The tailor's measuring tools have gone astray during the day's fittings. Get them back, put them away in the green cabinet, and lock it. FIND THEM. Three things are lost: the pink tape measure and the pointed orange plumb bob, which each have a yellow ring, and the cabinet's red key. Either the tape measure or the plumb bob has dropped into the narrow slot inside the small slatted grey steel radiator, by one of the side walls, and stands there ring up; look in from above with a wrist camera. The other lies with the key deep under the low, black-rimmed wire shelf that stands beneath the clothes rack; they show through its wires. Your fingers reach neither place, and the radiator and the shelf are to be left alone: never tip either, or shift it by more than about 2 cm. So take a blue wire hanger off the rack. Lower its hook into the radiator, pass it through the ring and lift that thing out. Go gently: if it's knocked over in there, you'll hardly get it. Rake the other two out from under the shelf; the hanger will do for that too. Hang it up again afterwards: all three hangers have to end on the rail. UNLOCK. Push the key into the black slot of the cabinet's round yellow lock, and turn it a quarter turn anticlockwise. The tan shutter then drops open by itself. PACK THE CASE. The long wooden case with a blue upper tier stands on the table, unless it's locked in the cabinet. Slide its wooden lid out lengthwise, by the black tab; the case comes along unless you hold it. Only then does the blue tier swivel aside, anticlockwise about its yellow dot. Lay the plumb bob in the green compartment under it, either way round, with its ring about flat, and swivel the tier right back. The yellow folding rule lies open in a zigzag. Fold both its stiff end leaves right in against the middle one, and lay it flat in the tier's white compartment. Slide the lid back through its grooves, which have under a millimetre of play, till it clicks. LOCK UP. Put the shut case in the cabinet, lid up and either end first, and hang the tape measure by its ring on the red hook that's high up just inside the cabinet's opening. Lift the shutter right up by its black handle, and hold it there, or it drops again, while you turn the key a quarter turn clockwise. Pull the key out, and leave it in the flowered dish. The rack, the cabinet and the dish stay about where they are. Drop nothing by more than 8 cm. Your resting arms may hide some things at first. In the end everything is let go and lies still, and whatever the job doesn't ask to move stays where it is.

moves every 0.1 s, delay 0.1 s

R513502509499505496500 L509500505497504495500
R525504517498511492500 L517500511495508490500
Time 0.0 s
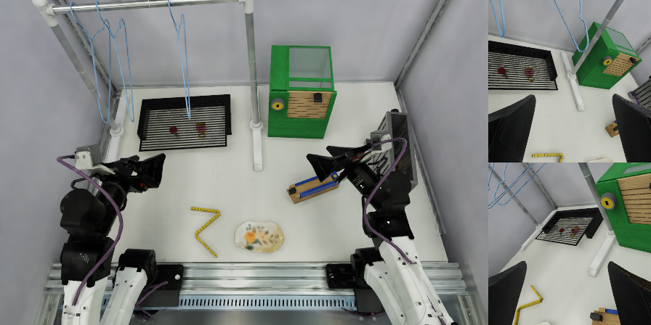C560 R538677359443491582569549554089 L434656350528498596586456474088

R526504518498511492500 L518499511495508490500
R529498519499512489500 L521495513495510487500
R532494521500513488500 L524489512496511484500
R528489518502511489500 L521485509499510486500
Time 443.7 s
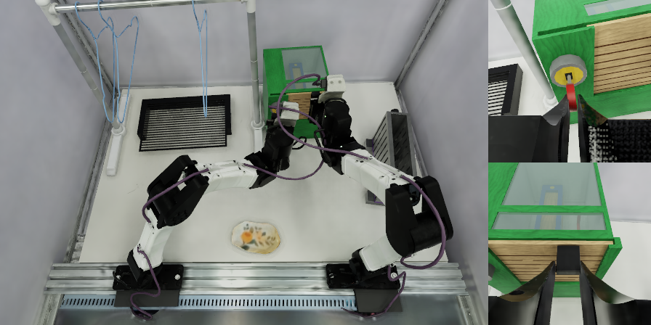C560 R546690412497515599600500503024 L518695405510506599599511489009

R500500503 L502494517503502488492
R500500503 L502494516503502488492
R500499502 L502494516503502488492
L502494515503502488492
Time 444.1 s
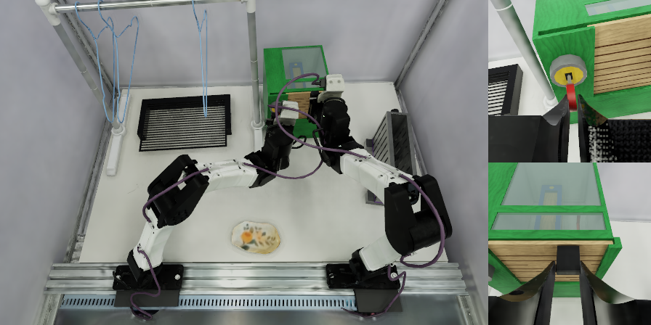C560 R546690413499515599600500501024 L517695406510506599599511489009

L503494514503502488492
L503494514503502488492
L503494514503502489492
L503494514503502489492
L503494514503502489492
L503494513503502489492
L503494513503502489492
L503494513503502489492
L503495513503502489492
L503494513503502489492
R502499500 L503494515503502489492
R502500499 L504494516503502489492
R502499499 L505494517503502489492
R502499498 L505494518503502489492
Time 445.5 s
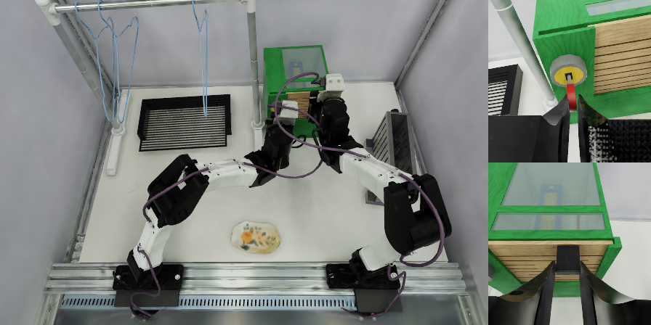C560 R546690413499515599600500501024 L517695407510506599599511490009

R502499497 L506494519503503489492
R503500496 L506494519503503489492
R504500495 L507494520503503489492
R504500494 L507494521503504488492
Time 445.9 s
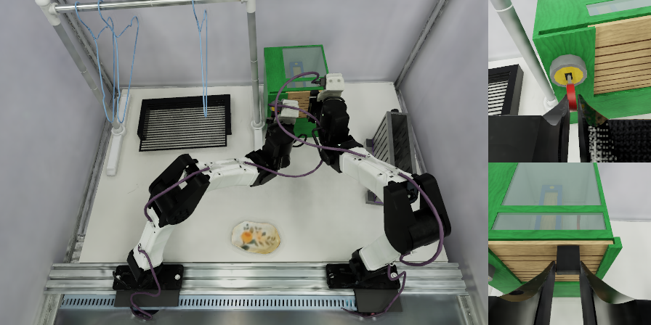C560 R546690414499515599600501501024 L517695407509506599599511491009

R504500494 L507494520503504488492
R504500494 L507494519503504488492
R504500493 L507494519503505488492
R504500493 L507494519503505488492
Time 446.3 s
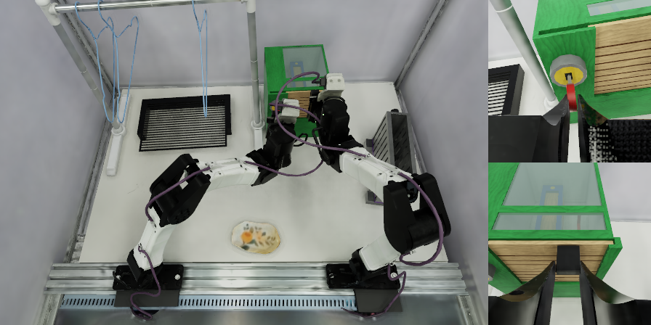C560 R546690414499515599600501501024 L517695408508506599599512491009

R504500493 L507494519504505488492
R504500493 L507494519504505488492
R504500493 L507494519504505488492
R504500493 L507494519504505488492
R504500493 L507494519504505488492
R504500493 L507494519504505488492
R504500494 L507494519504505488492
R504500494 L507494519504505488492
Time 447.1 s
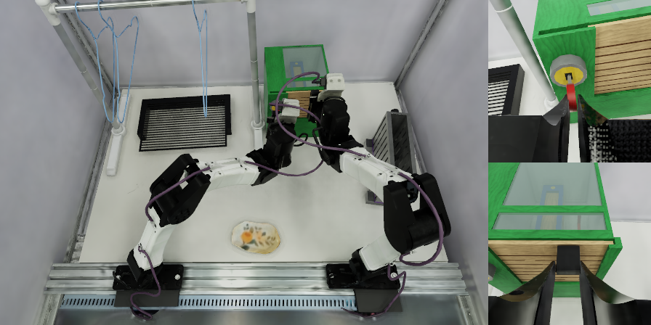C560 R546690414499515599600501501024 L517695408508506600599512491009

R504500494 L507494519504505488492
R500500500 L500500500500500500492
hold
L497501496
L498500497
L497501496501498495492
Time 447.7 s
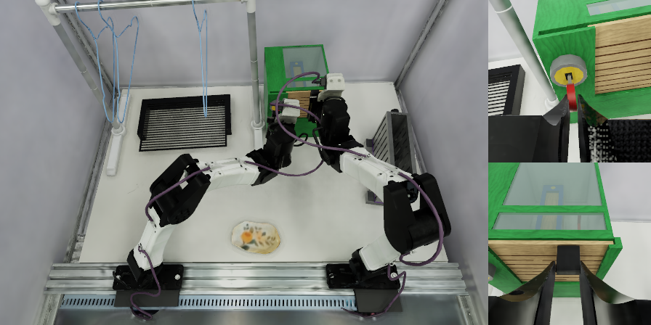C560 R546690414499515599600501501024 L517695408508506599599513491008

L497500496502496491492
L497500496503494487492
L497500495505492483492
L497500495504492484492
L497500495504493486492
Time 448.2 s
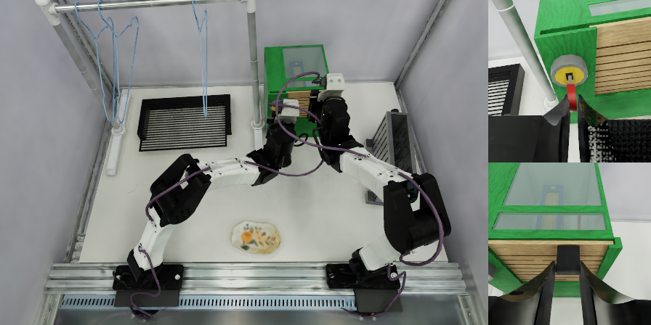C560 R546690414499515599600501501024 L517695408506505600599510493008

L497500495503494488493
L498500495503495490493
L498500493503495490493
L498500492503495490493
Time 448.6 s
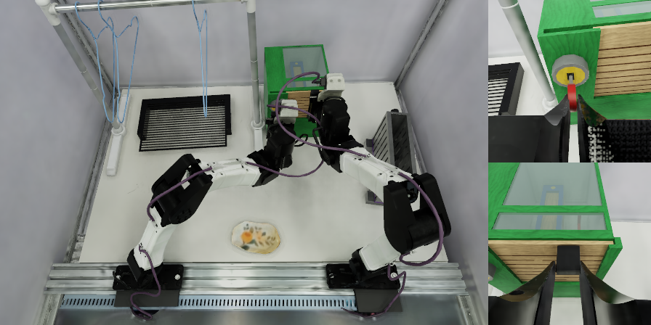C560 R546690414499515599600501501024 L517695408505504600600507495008

L498500490503495491493
L498500489502496491493
L498500487502496491493
L498500486502496491493
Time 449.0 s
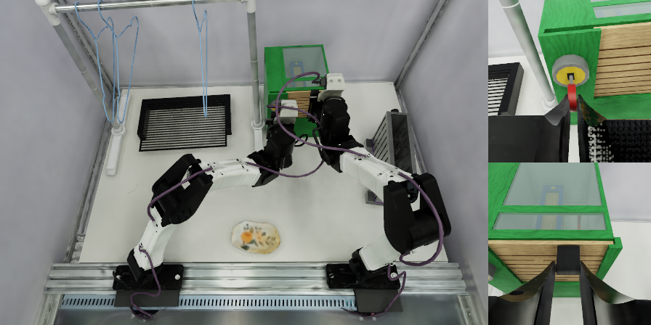C560 R546690414499515599600501501024 L517695407505504600600506495008

L498500486502496492493
L498500486502496492493
L497500487501495493493
L496500487501495493493
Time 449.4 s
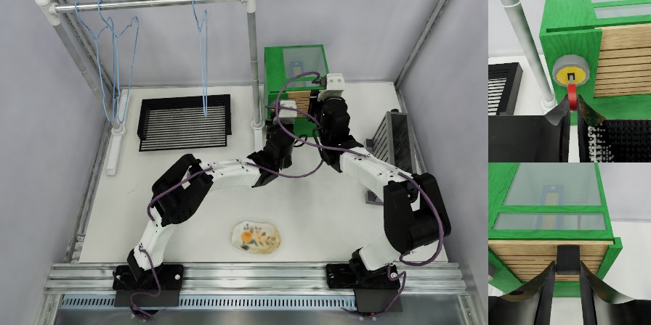C560 R546690414499515599600501501024 L517695407505503600600505495007

L496500488501495493493
L496500488501495494493
L497500489500496497493
L497500489500496498493
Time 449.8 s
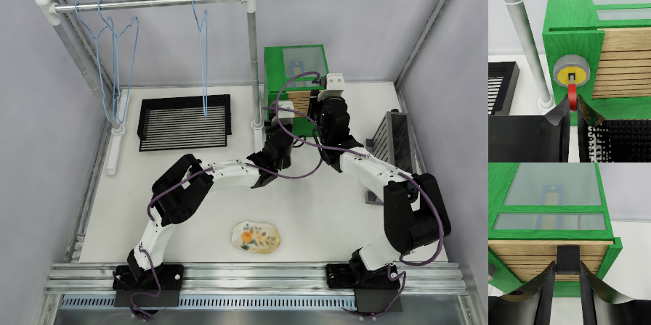C560 R546690414499515599600501501024 L517695407505502600600500495007

L497500489500496499493
L497500489500496499493
L497500489500496500493
L497500489500496500493
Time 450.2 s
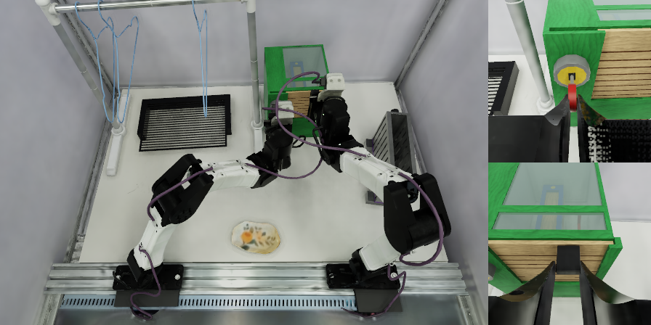C560 R546690414499515599600501501024 L517695407505501600600499495007

L497501489499496500493
L497500489499496500493
L497500489499496500493
L497501487499496500493
L497500486499496500493
L497500484499496500493
L497501483499496501493
L497501481499496501493
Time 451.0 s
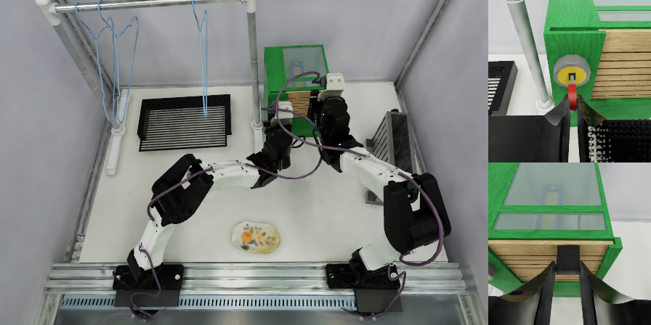C560 R546690414499515599600501501024 L517695407505501600600497495008

L497500480499495502493
L497500480499495502493
L496501480498495503493
L496501480498495503493
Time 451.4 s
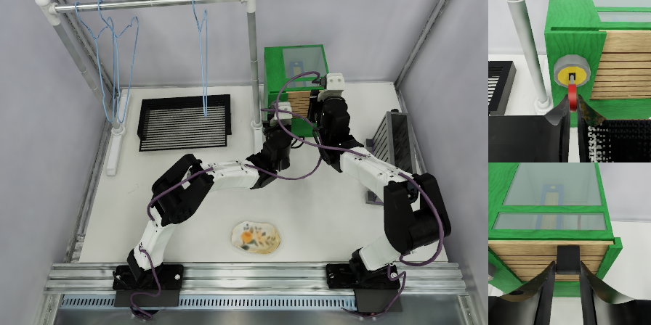C560 R546690414498515599600501501024 L517695407505500600600496495008

L496500480498495503493
L497501480498495504493
L497501480498495504493
L497501481498495504493
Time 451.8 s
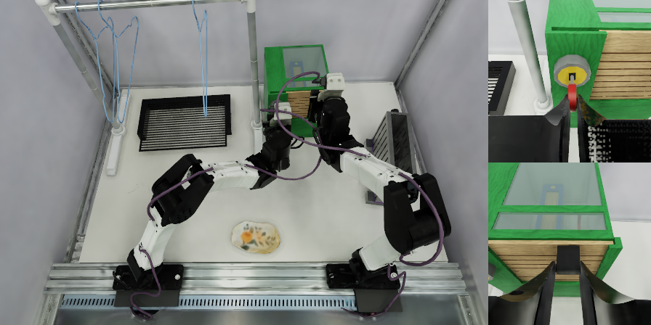C560 R546690414498515599600501501024 L516695407505500600600495495007

L497501480498495504493
L497501480498495504493
L497501480498495504493
L497501480498495504493
L497501481498495504493
L497501481498495504493
L498500484496494505493
L499498487494494506493
L500497490493493508493
L501495493493493508493
L499496496494495507493
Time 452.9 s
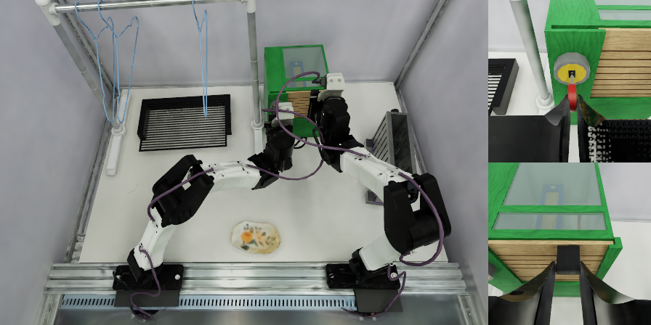C560 R546690414498515599600501501024 L517695406502502600600498498007

L499497499496497504493
L499497499497498502493
L499497499498498502493
L499497499498498502493
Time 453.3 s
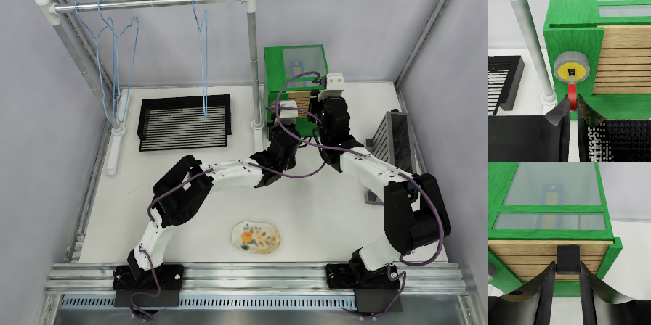C560 R546690414498515599600501501024 L517694406499505600600501500007

L499497497
L500497496
L500497495
L500497494
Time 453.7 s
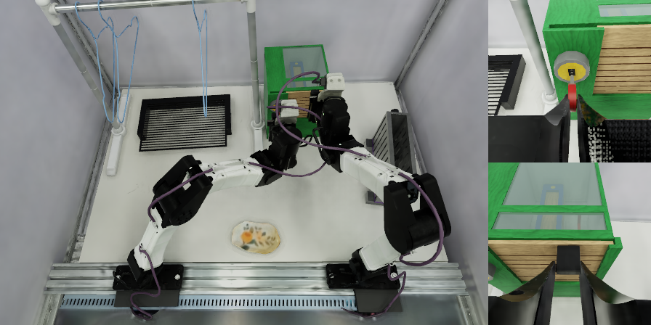C560 R546690414498515599600501501024 L517694406499507600600502501007

L501497493
L500496493
L500496493
L500496493
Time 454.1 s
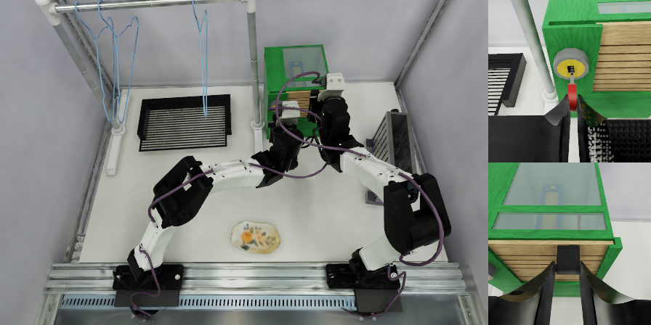C560 R546690414498515599600501501024 L518695404498507600600504501008

L498493497
L496489500502499496493
L496487501503498495493
L497487501503499495493
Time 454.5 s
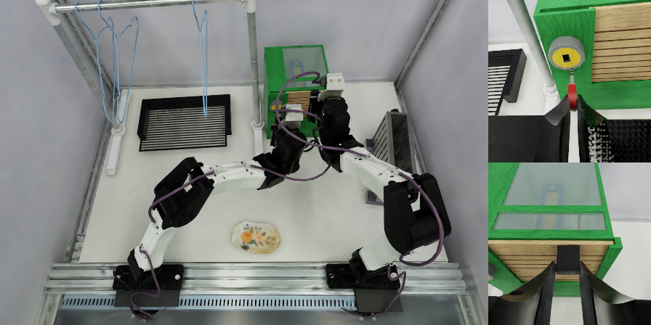C560 R546690414498515599600501501024 L518697402499510600600508500008

L496486502504498495493
L497486502504499495493
L497485502504499495493
L498486501503499496493
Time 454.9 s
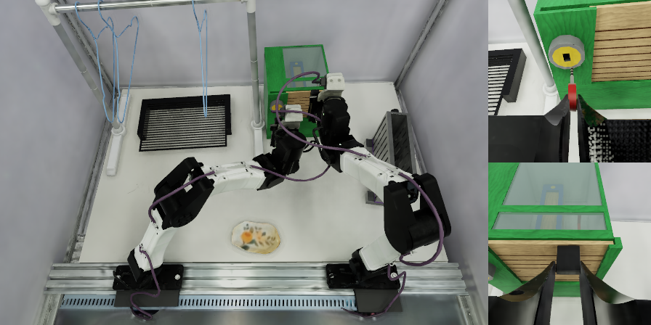C560 R546690414498515599600501501024 L518697402499510600600507500008

L498487500502499497493
L498489500
L498493500
L499497500
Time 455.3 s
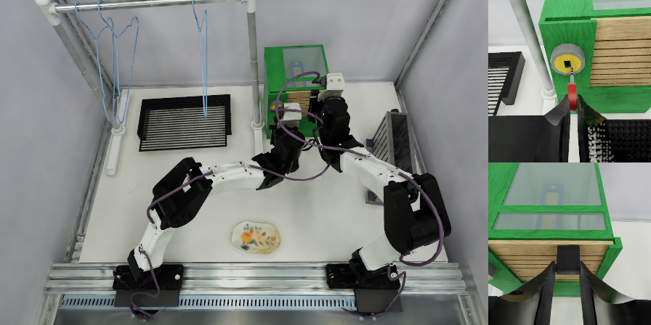C560 R546690414498515599600501501024 L518694402499507600600503500008

hold
L500502500
L500502501
L500502501
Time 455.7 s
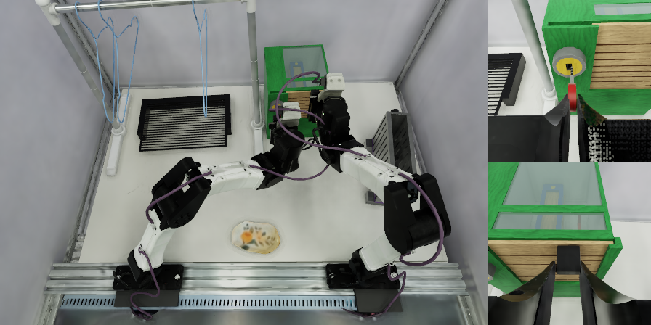C560 R546690414498515599600501501024 L518693402499507600600502501008

L500502501
L501502500
L501502500
L501502500
L501502500
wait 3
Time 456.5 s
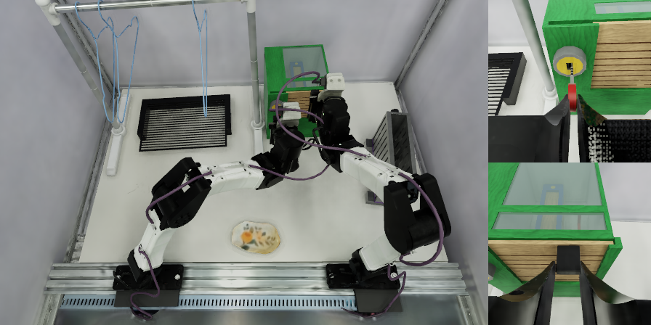C560 R546690414498515599600501501024 L518693402499507600600503501008

hold
hold
R500500500500500501506 L500500492
L499501484500499500493
R500500500500500501514 L499505474498501502493
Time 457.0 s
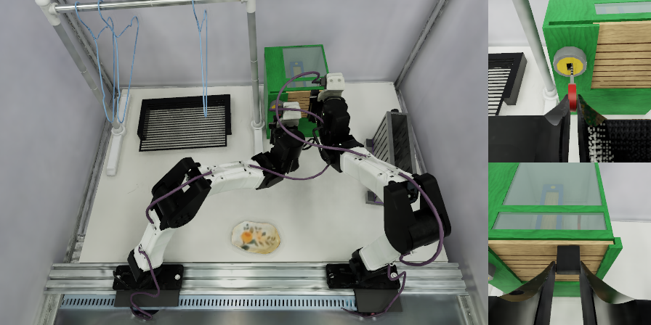C560 R546690414498515599600501501024 L518693402498507600600503502008

R500500500500500501514 L501508464497504505493
R500500500500500501530 L500511456495508508493
R496500500500498501520 L499510454493511509493
R495500500500497501514 L496507467494508507493
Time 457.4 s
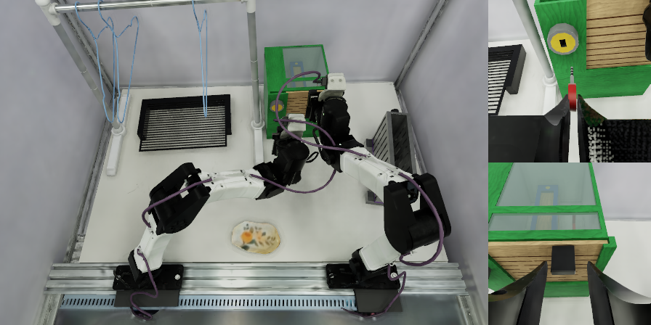C560 R547690414501515599600501499049 L520696392503510599600509496008

R495499492500497501500 L496510467493509508493
R495498484500497501500 L498515464492511509493
R496499483 L497520466493511510493
R498498479500497501500 L497519461492512510493
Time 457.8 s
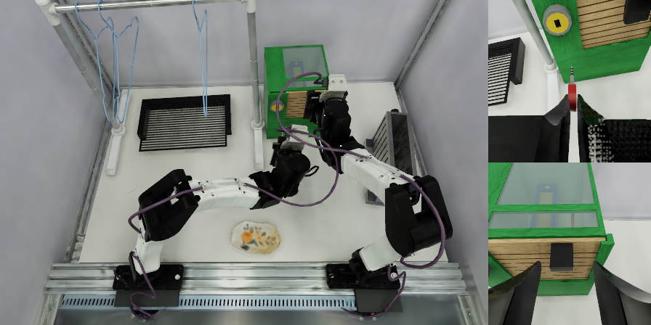C560 R548689412501515599600501498056 L519697383509516598598517488008

R497500476499496501500 L498518458492513510493
R496505479498495500500 L496516466493511508493
R498505476498492500500 L495516463492512509493
R500505473498489500500 L493518460492512510493
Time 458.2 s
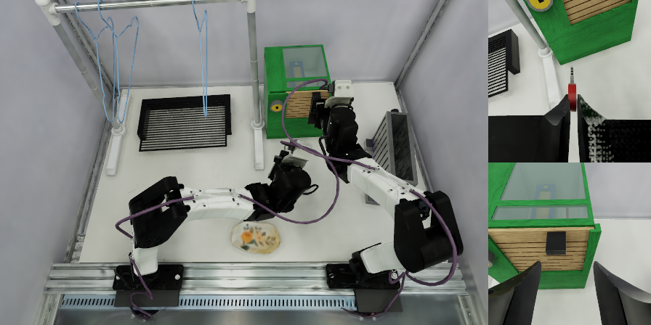C560 R550686406501513599600502499056 L520700372519522596594524476008

R500508477497490500500 L493519466493510509493
R503506475497489499500 L490520462492511510493
R502505475497487499500 L489522460492511510493
R500511477496488498500 L487521467492509509493
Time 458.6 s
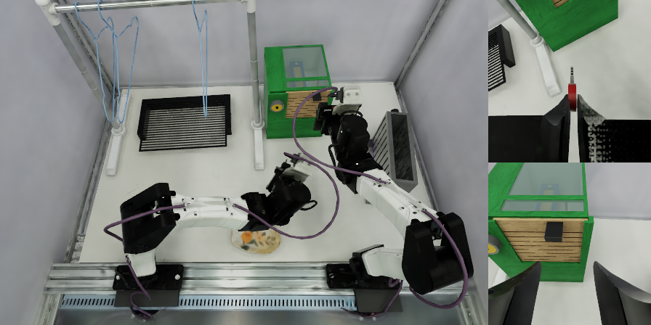C560 R552684399495511599600503505056 L520702362526529592589531466008

R497512485496491499500 L485521464492510510493
R491512493496492499500 L482523463492511510493
R490516497495493499500 L482523467493509510493
R492517498495495498500 L479525465493510511493
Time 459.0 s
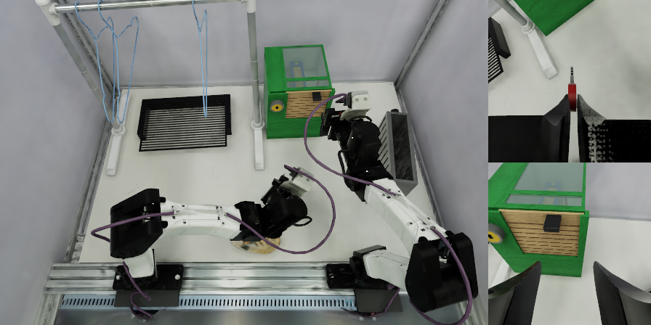C560 R554683394490510599599503510056 L517706352532537588582536455008

R493515498495496498500 L479525464493510511493
R493514499495496499500 L478525468493509510493
R495513499496497499500 L476526467493509510493
R496511500497498499500 L474526467493509511493
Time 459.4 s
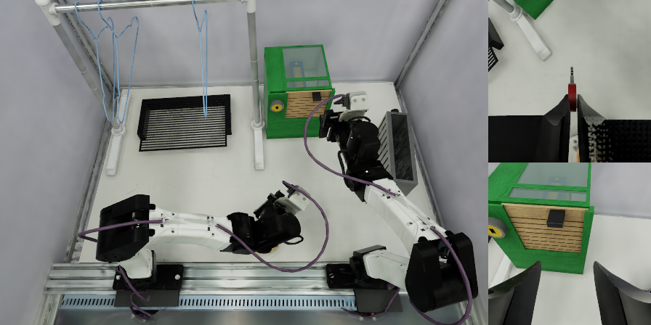C560 R553685394488512598599502512056 L513710342536544582573541446008

R498508500 L475526471494508510493
R499504501 L474526471494508510493
L475526474495507508493
L474525476495506508493
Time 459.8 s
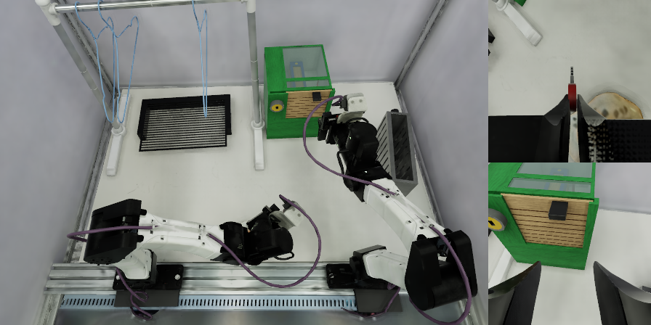C560 R552688394486515598599502513056 L508714334539550577565544438008

R499498501 L476524479496506507493
R499498501 L479522484496504506493
R499498501 L481521488497503505493
R500497500 L483520490497502505493
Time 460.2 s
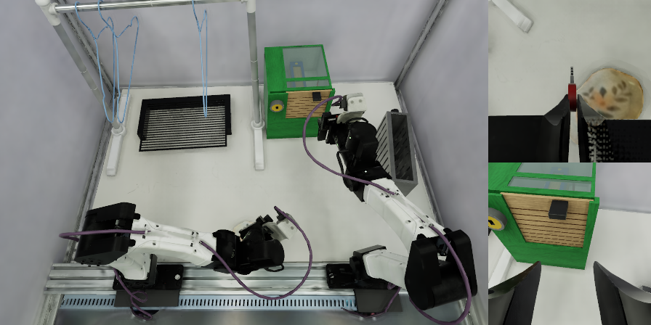C560 R552688394486516598599502514056 L503719328541554574559546434008

R500497500 L484518491497502505493
R500497500 L485517492497502504493
R500497500 L485516492497502504493
R500497500 L484516492498502504493
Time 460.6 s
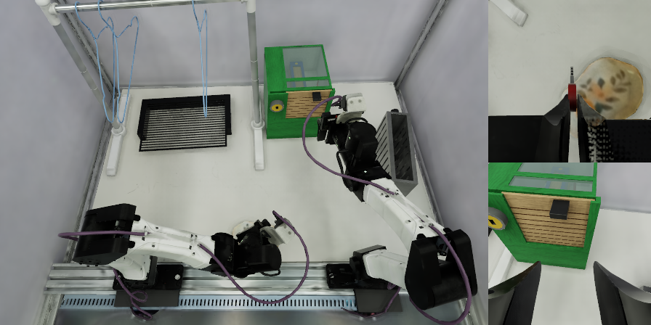C560 R552688394486516598599502514056 L501721326541556572556547432008

R500497500 L486515493498502503493
R500497500 L487513495498501503493
R500497500 L489511497
R500497500 L491509497
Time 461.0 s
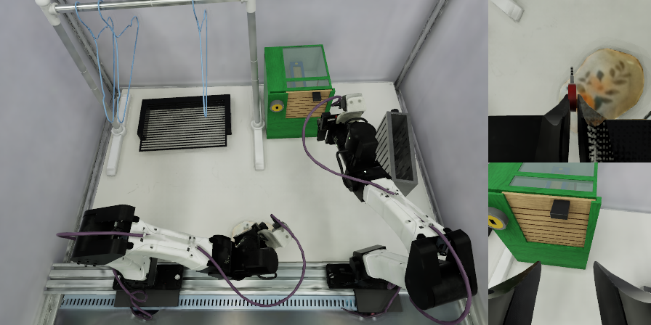C560 R552688394486516598599502514056 L500723325541557571554548431008

R500497500 L491509498
R500497500 L491509498
R500497500 L492508498
R500497500 L495506498
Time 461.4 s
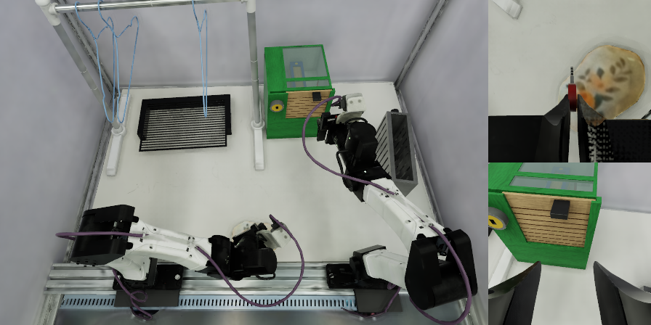C560 R552688394486516598599502514056 L499724325541558571554547430008

R501497500 L498503499
R501497500
R501497501
R501497501
